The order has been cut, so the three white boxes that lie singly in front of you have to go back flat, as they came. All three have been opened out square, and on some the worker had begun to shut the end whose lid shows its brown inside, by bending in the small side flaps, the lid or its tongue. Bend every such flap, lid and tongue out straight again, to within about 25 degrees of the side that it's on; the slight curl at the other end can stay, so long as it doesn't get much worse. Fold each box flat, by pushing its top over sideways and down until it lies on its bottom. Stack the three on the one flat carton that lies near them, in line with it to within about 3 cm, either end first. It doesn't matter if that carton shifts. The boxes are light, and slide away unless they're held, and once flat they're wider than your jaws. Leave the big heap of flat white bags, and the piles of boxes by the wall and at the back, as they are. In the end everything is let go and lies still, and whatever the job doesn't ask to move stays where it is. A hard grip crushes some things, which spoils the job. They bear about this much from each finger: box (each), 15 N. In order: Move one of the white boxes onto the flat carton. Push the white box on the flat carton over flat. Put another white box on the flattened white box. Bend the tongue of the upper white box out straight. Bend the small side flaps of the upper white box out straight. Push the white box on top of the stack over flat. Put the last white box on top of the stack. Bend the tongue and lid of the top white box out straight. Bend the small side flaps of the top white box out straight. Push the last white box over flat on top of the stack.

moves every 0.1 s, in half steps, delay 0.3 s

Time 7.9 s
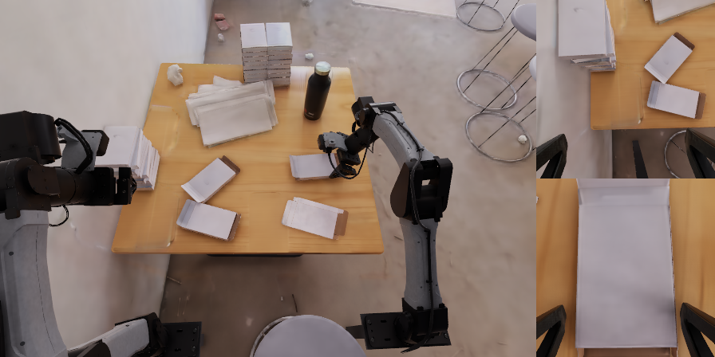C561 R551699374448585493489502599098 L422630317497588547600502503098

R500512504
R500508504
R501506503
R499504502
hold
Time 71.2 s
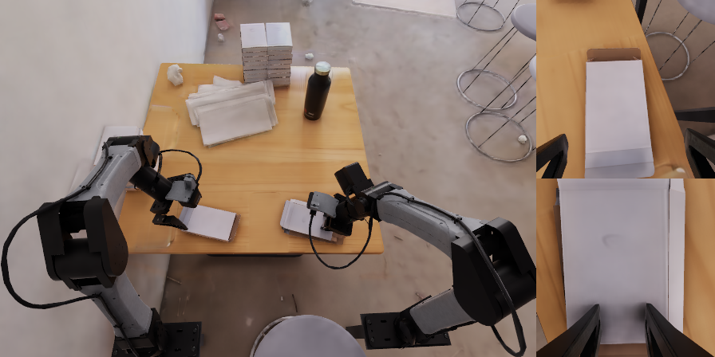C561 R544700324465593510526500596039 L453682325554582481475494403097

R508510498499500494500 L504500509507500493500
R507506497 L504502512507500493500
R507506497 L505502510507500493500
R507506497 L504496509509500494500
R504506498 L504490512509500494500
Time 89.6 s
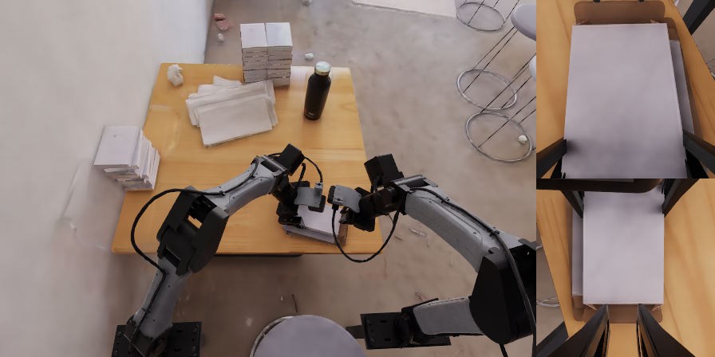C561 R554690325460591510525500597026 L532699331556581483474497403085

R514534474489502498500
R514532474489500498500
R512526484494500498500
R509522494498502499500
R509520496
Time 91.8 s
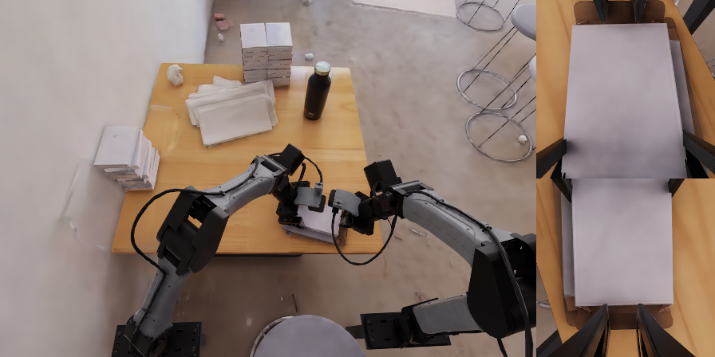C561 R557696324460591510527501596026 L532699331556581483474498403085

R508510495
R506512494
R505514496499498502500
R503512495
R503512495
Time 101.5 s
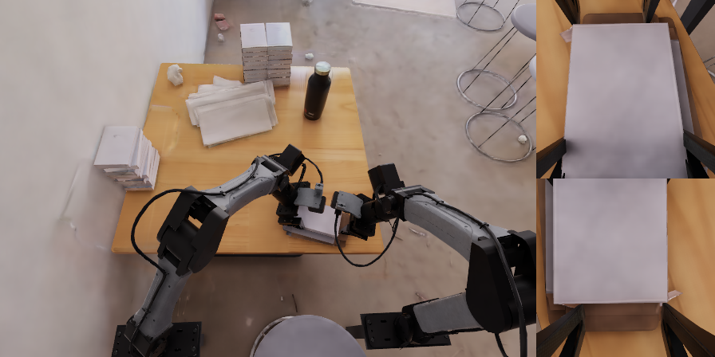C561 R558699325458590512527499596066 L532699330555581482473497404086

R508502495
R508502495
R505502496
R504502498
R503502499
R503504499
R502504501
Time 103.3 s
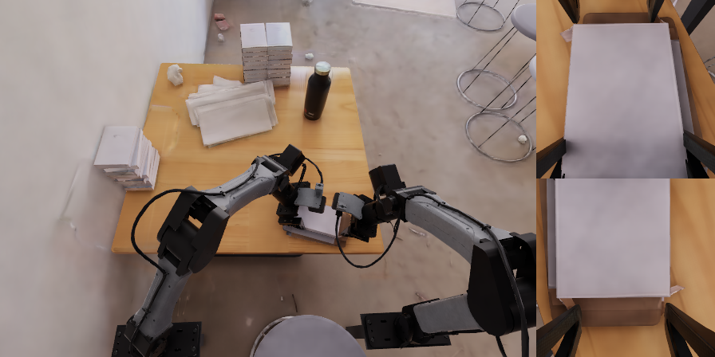C561 R558700321459591508525503597078 L533699331556581484476497403086

R509494523508504495500 L496502495503508499500
R510494521508504495500 L496502495503506499500
R509494520505504496500 L496502495501506498500
R506494516504504498500 L496502495
R503494514 L498502496
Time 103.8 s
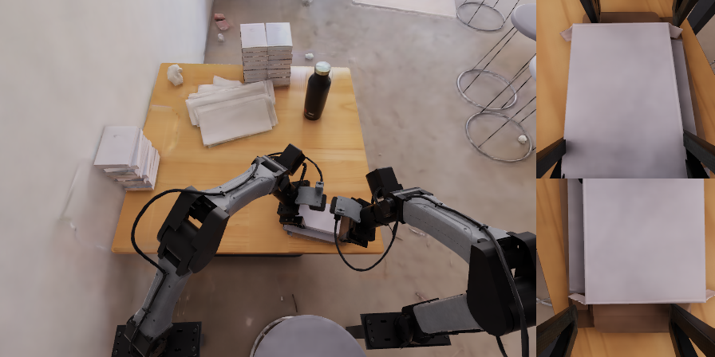C561 R558700321459591508525503597078 L533699332556582484476497403086

R502496508 L498502496
R501496506 L498502496
R501496503 L497502498
L497502498
L497502498
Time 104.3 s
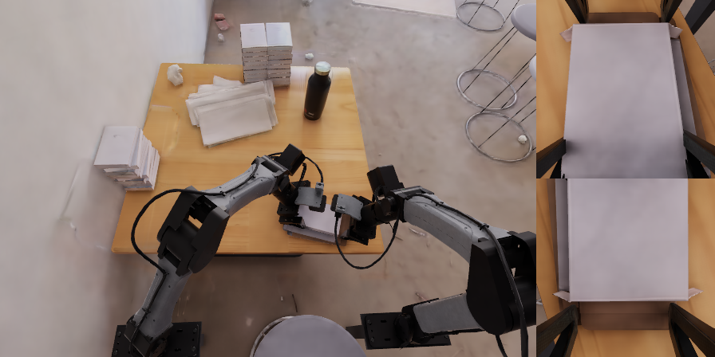C561 R559700323460591510526501597078 L533699331556581484474499403086

hold
hold
hold
hold
R501474506503500507520
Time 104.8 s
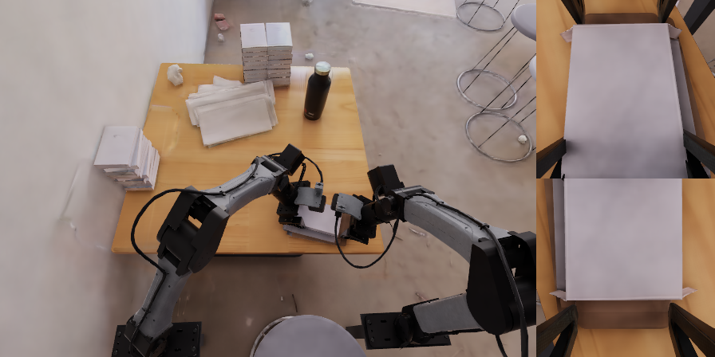C561 R559700323460591510526501596078 L533699331556581483474498404086

R502448511508500514520
R494440510511498524510
R481442504515496533500
R468460499511494538500
R459472498509496541500
R442496487503494537500
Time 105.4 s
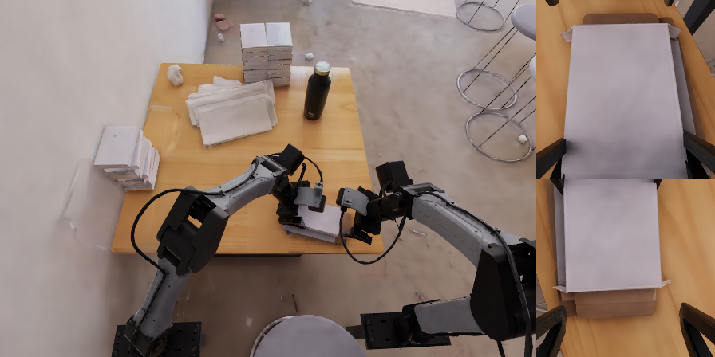C561 R559692326451586517530498595097 L533699331556581483474498404086

R435508480496492533500
R445512475489494524500
R449520475487494513500
R456524479489496507500
R464524482489498502500
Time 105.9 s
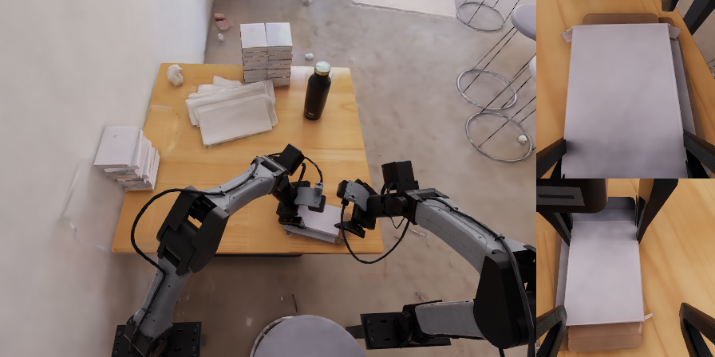C561 R551688330436574522528495596097 L533699331556581483474498404086

R487528480490500501500
R504530479492500502500
R509532478493498500500
R513532475493498500500
R513528475494496501500
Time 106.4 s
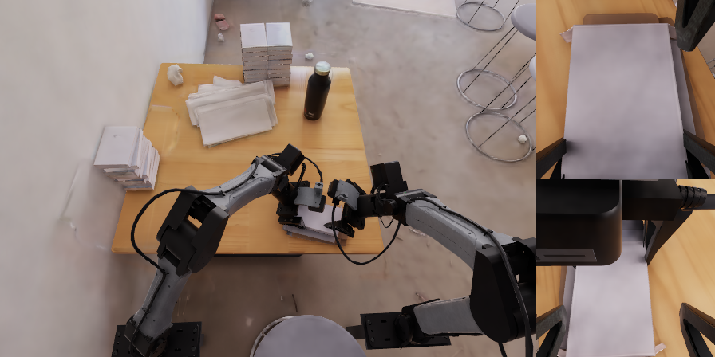C561 R546690330434572521528497596097 L533699331556581483474498404086

R513528475494496501500
R509524475494494501500
R503522476494494501500
R499520478494494501500
R498520477494496501500
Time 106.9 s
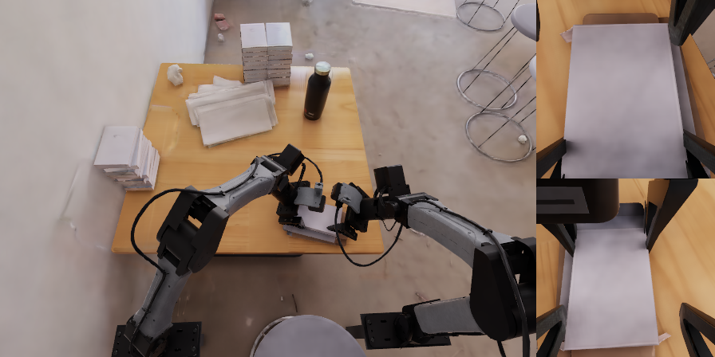C561 R549692329435573521530498596097 L533699331557581483474498404086

R499518478494496501500
R499518478494496501500
R498516480494496501500
R498512485
R499508490
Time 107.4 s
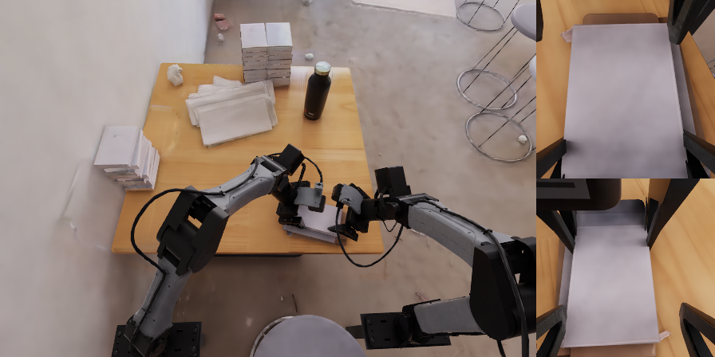C561 R549693328435573521529499596097 L533699331556581483474498404086

R499504494
hold
hold
hold
R505506496
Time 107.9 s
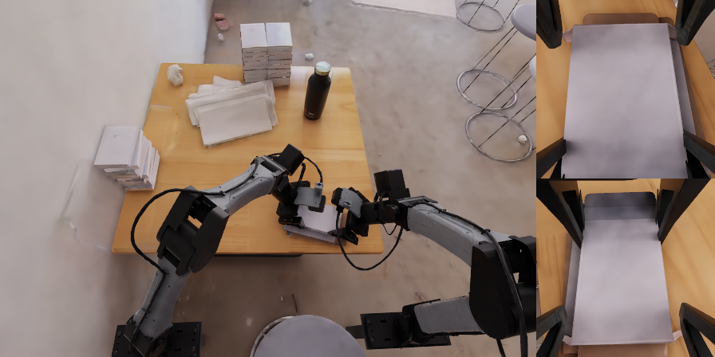C561 R549694326434573518527501596097 L533699331556581483474498404086

R509514494
R511516493
R512516496
R512512496
R512510496
R512510496
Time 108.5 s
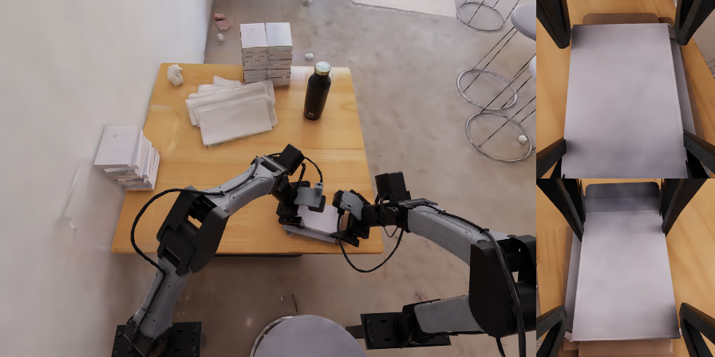C561 R551697325434573518528501596097 L533699331556581483474498404086

R514512492
R517512492497500498500
R520514491495502497500
R521514492496502495500
R523514493497502493500
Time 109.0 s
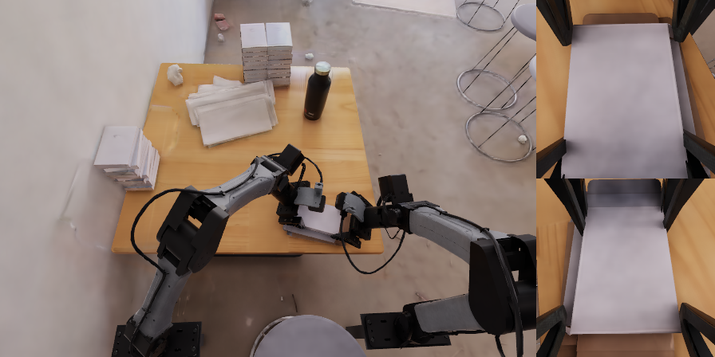C561 R552697325432571518526500597097 L533699331556581483474498404086

R524516492495502492500
R525518490496502491500
R527518491496504491500
R529518492496504491500
R526520493496504488500
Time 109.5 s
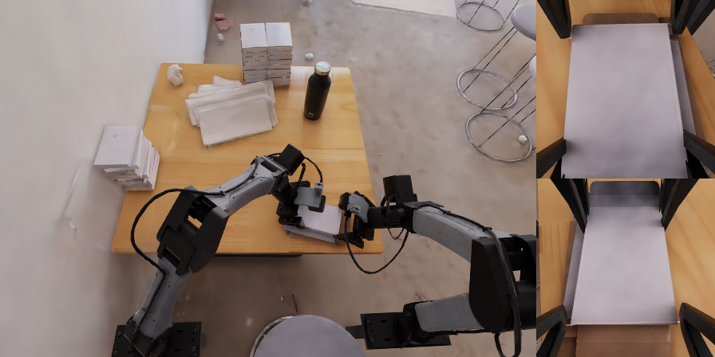C561 R553697325430569518525499597097 L533699331557581483474498404086

R523520493496504488500
R520520494494506487500
R520520494494506487500
R520520494494506487500
R519520496494506487500
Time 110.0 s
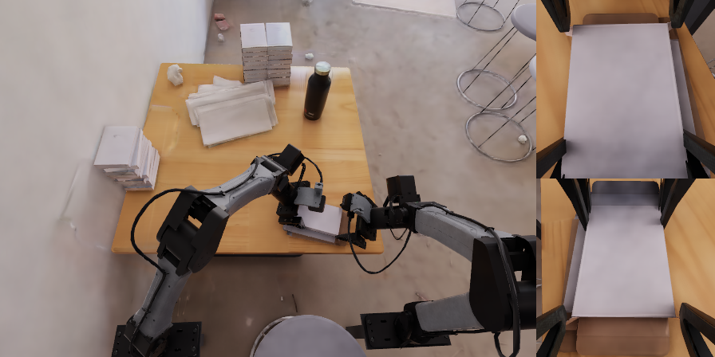C561 R554696324429568518524499597097 L533699331557581483474498404086

R518518495495506490500
R518518495495506490500
R515518495495504490500
R515518495495504490500
R514516497495506490500
R514516497495506490500
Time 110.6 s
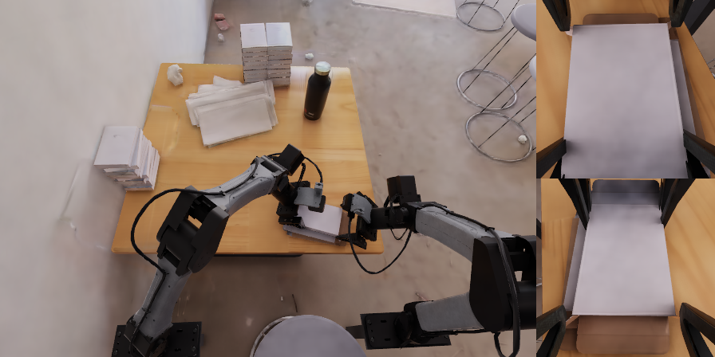C561 R555696324429568518524499597097 L533699331556581483474498404086

R514516497495506490500
R514516497495506490500
R514516497495506490500
R514516497495506490500
R514516497495506490500
R514516497495506490500
R514516497495506490500
R514516497495506490500
R505504503496506491500
R496492507498506489500
R492486509498506489500
R485480512497506493500
R474482514
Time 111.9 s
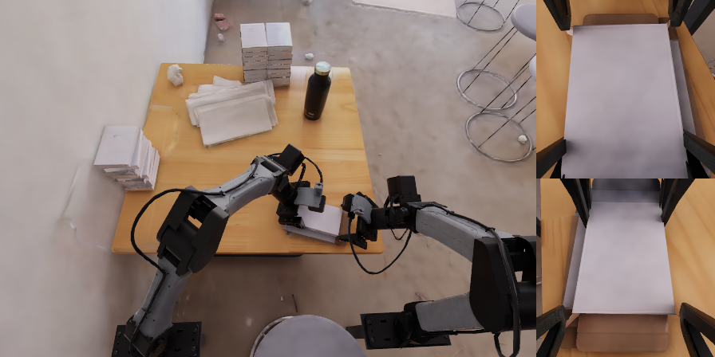C561 R555697324431570519524498597097 L533699331556581483474498404086

R465486518
R458490518
R455496514498500506500
R458494511497498508500
R465494506498498511500
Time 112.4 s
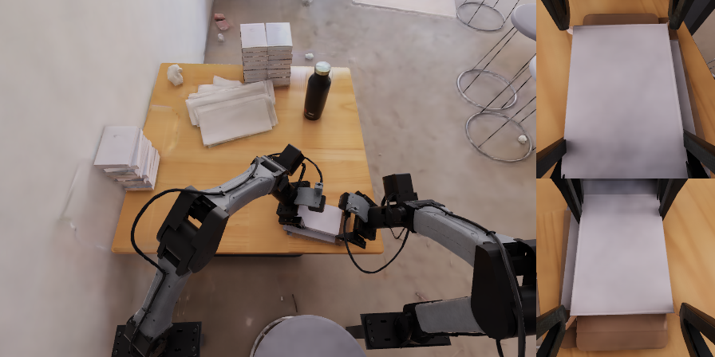C561 R554697325437575519527498596097 L533699331556581483474498403086

R468498501498498511500
R471500498498496511500
R477500495498496511500
R485498493497496512500
R484498492497496512500
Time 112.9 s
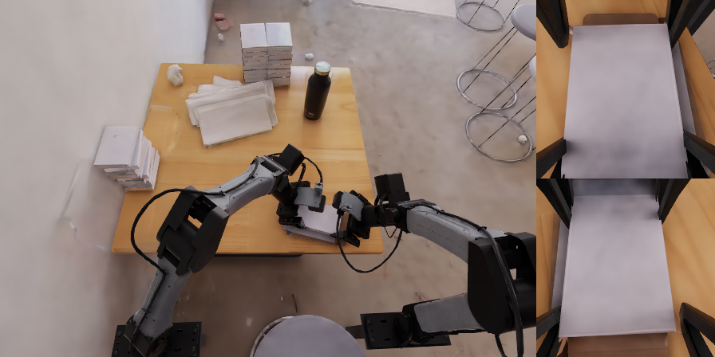C561 R552699327438576520529498596097 L533699331556581483474498403086

R482496491497494512500
R482496491497494512500
R482494491497494512500
R479492492497494512500
R478486498500494512500
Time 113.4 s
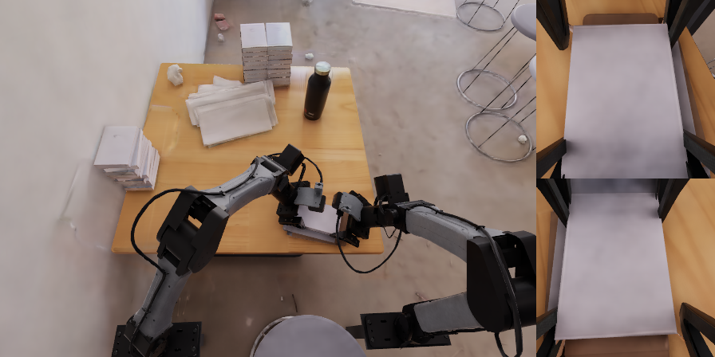C561 R552700326438576520529498596097 L533699331556581483474498403086

R478486498500494512500
R481486500501496510500
R485486502502496508500
R489488502503498507500
R492490505
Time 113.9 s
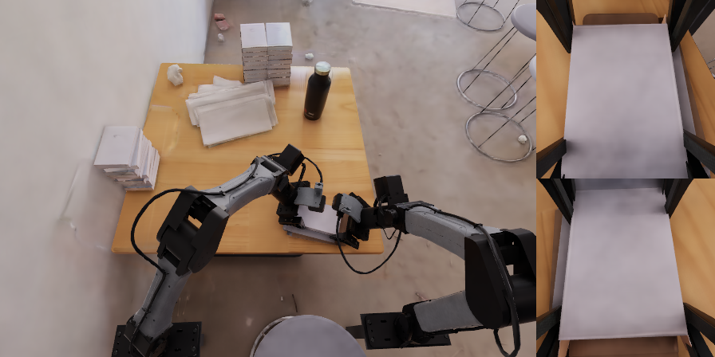C561 R552701325436575518528501596097 L533699331556581483474498403086

R497492505
R500496504
R500496504
R500496504
R501498503
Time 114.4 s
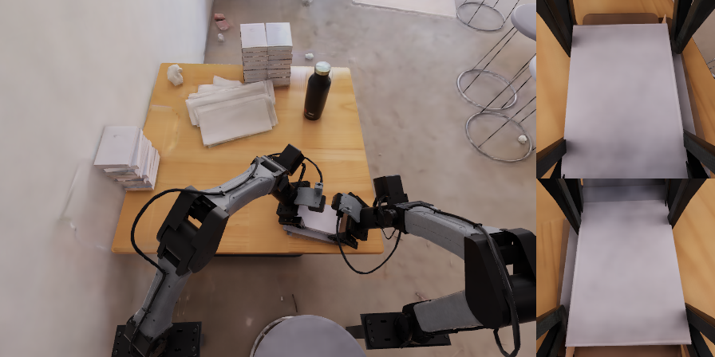C561 R550700325433573517527502596097 L533699331556581483474498403086

R501498503
R501498503
hold
hold
hold
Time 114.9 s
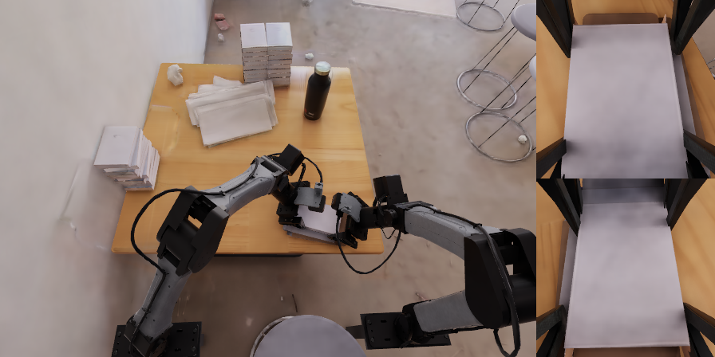C561 R550699325433572518527501596097 L533699331556581483474498403086

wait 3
R500480507503500499500
R499464513504502500500
R499450513
R499444513
R500448512
R500450514504498500500
R502466523502498501495 L500500500500500500514
R503480528500498500495 L500500500502500501512
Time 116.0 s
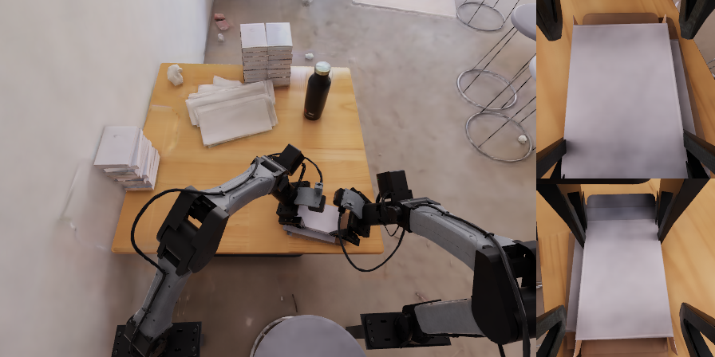C561 R550692326433572519528500596097 L533699331556581483474498403086

R501492529500498500495 L504478500501500498507
R502502527497498501495 L509454501502502494500
R499506523497498501495 L512440503503502492500
R495506523499498502495 L519424512506502487500
R496514514497500501495 L508414521510502485500
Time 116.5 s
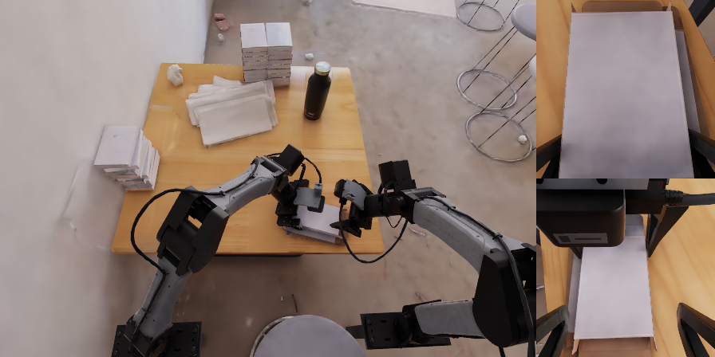C561 R549687330433572519527499596089 L530700330552584483475496403097

R497522505496500500495 L495406527511502483500
R499526502496500500495 L482394529511502483500
R501528498494500498495 L480384532513502480500
R503532492494500498495 L486386529514502478500
R503532488492500497495 L491400522513504480500
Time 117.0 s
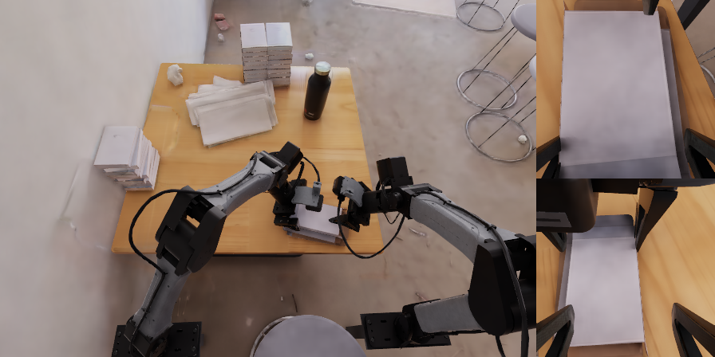C561 R549688332433572520527498596082 L527696331550584481475493403097

R502532485491500499495 L494414517509504482500
R503530488491500499495 L495424516509504482500
R503528488491500499495 L499428516511502483500
R503528488491500499495 L500428514511502483500
R503528488491500499495 L501428513510502485500
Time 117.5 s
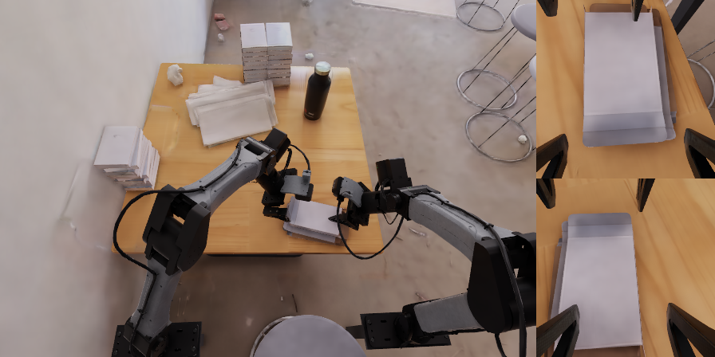C561 R549689332433571521527497596073 L520689334551584482476494403097

R503526488491500499495 L506432513511502483500
R502524489491500499495 L507436511508502484500
R502522489491500499495 L503438507507504485500
R502522489491500499495 L506440506507504485500
R502522489491500499495 L511440512508502484500
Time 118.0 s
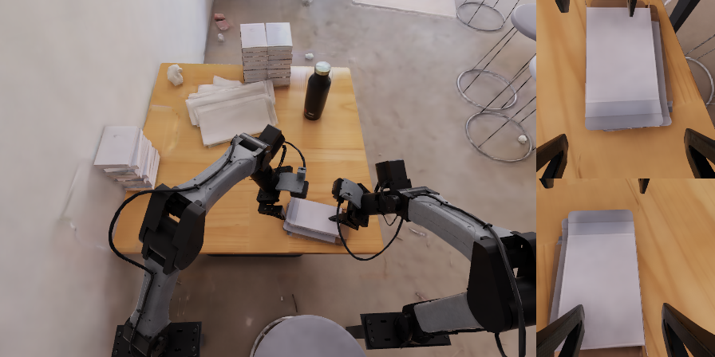C561 R549690332433572521527497596065 L518687335550584482475494403097

R503518492494500498495 L514442511509502482500
R500510496496500500495 L517442511509502482500
R501504498498500499495 L515444510508500484500
R501502498500500500495 L515444510508500484500
R500500500500500500495 L514450509509500486500
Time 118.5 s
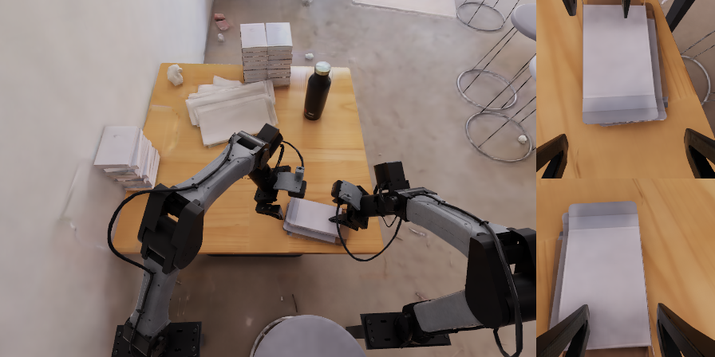C561 R549693331434573519527500596056 L516686334550585480474493404097

R500500500500500500495 L510464506506500490500
R500498500500500500495 L506482502
R500500500500500500495
R500500500500500500495 L500506500
R500500500500500500495 L499506502
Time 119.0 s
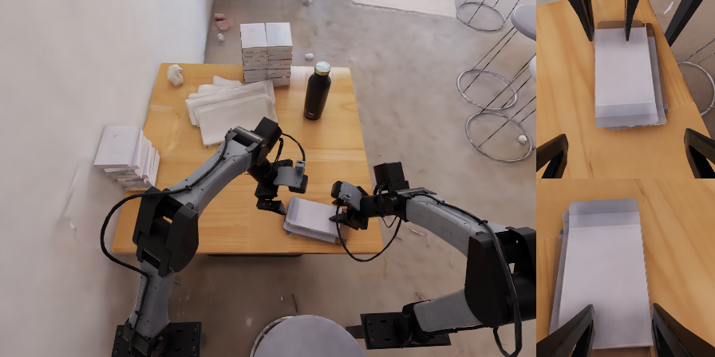C561 R549693331434573518527501596048 L518679335555581483474498403097

R500500500500500500495 L499506502
R500498500500500500495 L499504502
L500506500
L499506502
L498506499
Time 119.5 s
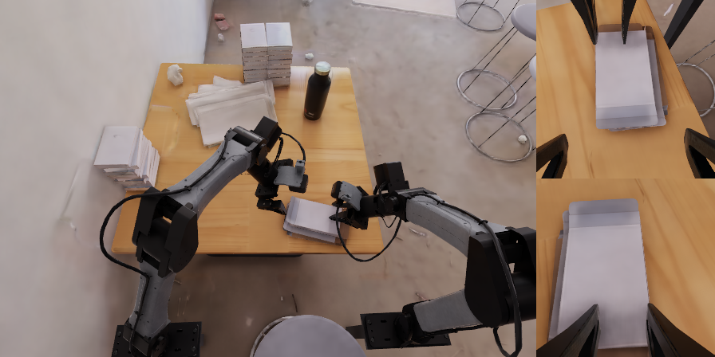C561 R549693331434573518527501596039 L518679335556581483474498404097

L498506499
L498506499
R496504495502494501500 L498506499
R493510489501490503500 L498506499
R494512484503492502500 L498506499
R495512482502494504500 L498504499
R494514480 L498504499
R494512480503496502500 L498504499
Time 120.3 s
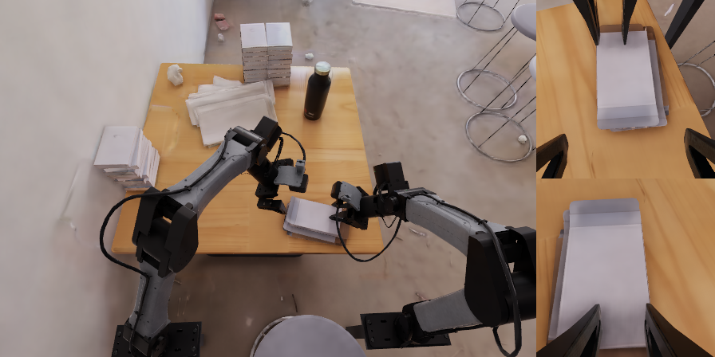C561 R549694330434573517526501597038 L518679335556581484474498403097

R493516477 L498504499
R494520472498498499500 L498504499
R495524471 L498504499
R496526476496500495500 L498504499
R501522484 L498504499
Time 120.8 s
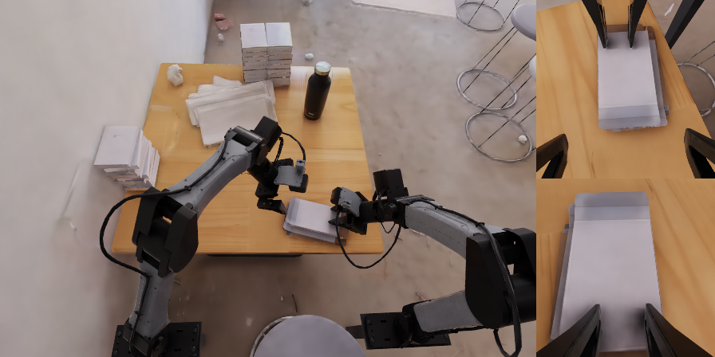C561 R548696327432571518525499597038 L518679335556581484474498403097

R500518488
R499518487
R499516487
R500512488
R502512489
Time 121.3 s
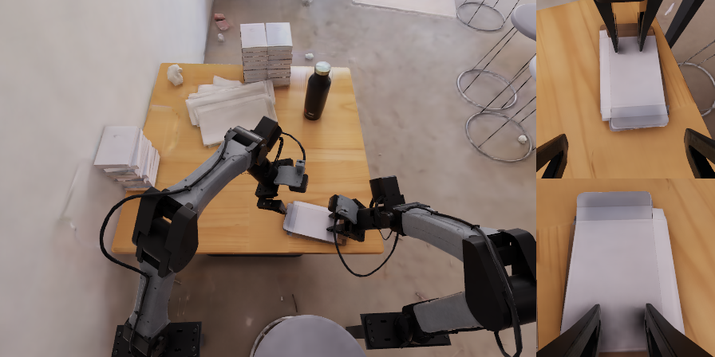C561 R548700324432572517524500597038 L518679335556581484474498403097

R502510489
R502510489
R502510489
R502510489
R502510489
R502510489
R503510492
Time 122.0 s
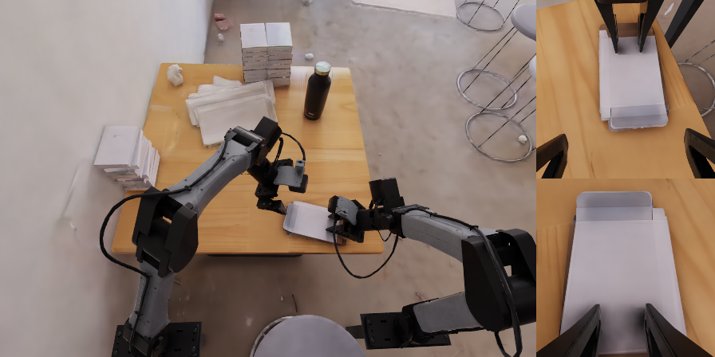C561 R547700324432571518525499597038 L518679335556582484474498403097

R503510492
R504510493
R503510495
R502508497
R502508497
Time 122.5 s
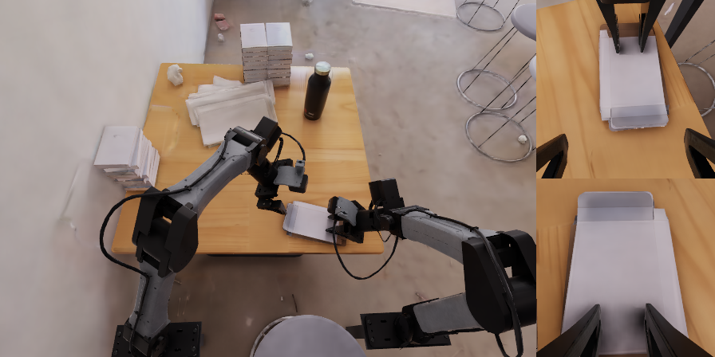C561 R547700323432571518524499597038 L518679335556582484474498403097

R502508497
R502508497
R502508497
R502508497
R502508497
R502508497
R502508497
R502508497
R500498500
R501488503
R504480505
R507474511503500499500
R515458514506500502500
R523442517510500504500
R539424520514500504520
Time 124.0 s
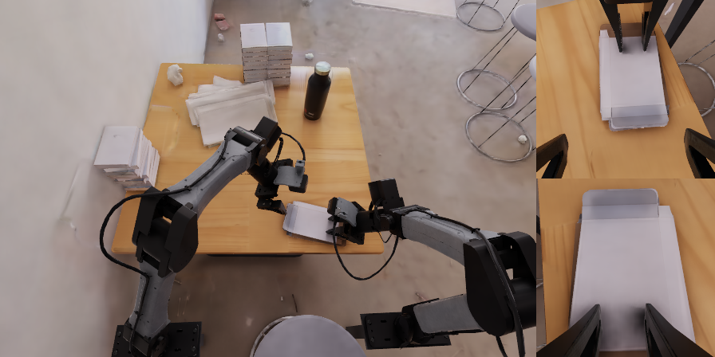C561 R547700321433573515524502597038 L518679335556582484474498403097

R552406530522500507520
R548406540528498508537
R534416543531494510528
R523430538529492511513
R518436535526494512500
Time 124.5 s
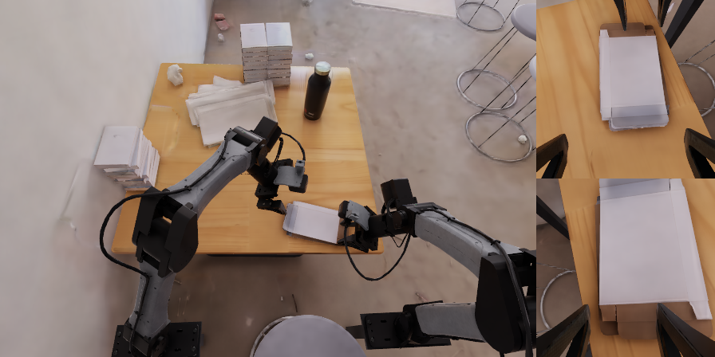C561 R557694316437577510527510596071 L518679335555582484474498403097

R514438537526496512500
R509440539526496512500
R508444536524496511514
R510446532522496509514
R511448531521498508507
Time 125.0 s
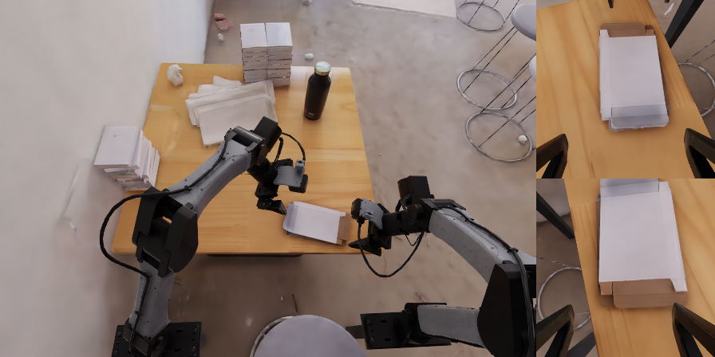C561 R561691315436576511525508596084 L518679335555582484474498403097

R510448532521498508500
R505448536522498509500
R501450539522498509500
R499452539522500509500
R499452539522500509500
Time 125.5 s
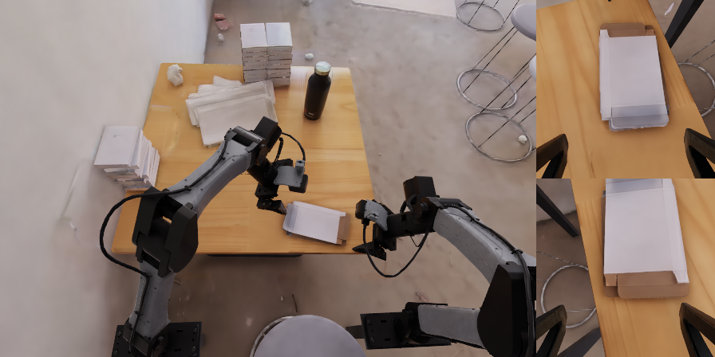C561 R564690314436576509524509597097 L518679335555582484474498403097

R500452538522500509500
R500452538521500508500
R498460529516500508500
R498476518510500506500
R498490506
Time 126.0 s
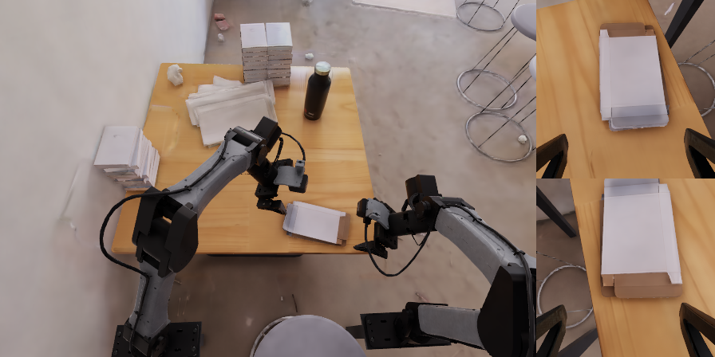C561 R564687316435575513524504597097 L518679335555582484474498403097

R501496503
hold
hold
hold
hold
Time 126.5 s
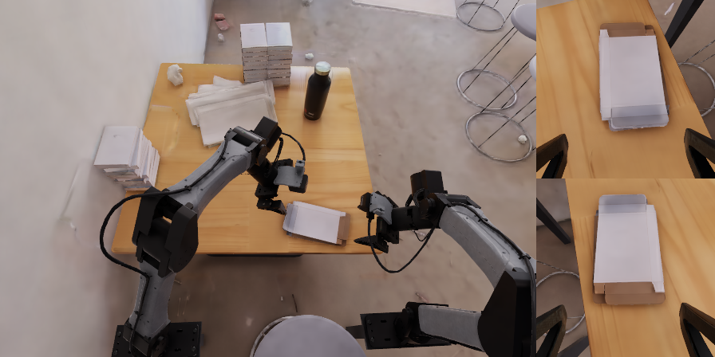C561 R563684318432572516524501597097 L518679335555582483474498403097

hold
hold
hold
hold
hold
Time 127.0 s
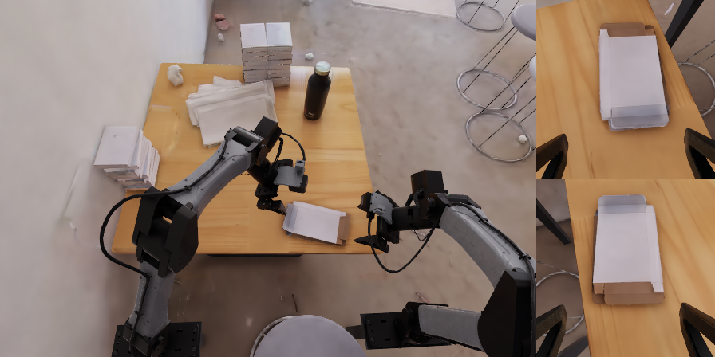C561 R563684318432572516524501597097 L518679335555582483474498403097

hold
hold
hold
hold
hold
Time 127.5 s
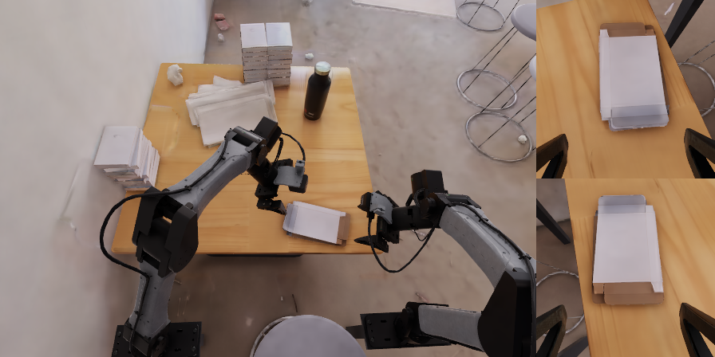C561 R563684318432572516524501597097 L518679335555582483474498403097

done
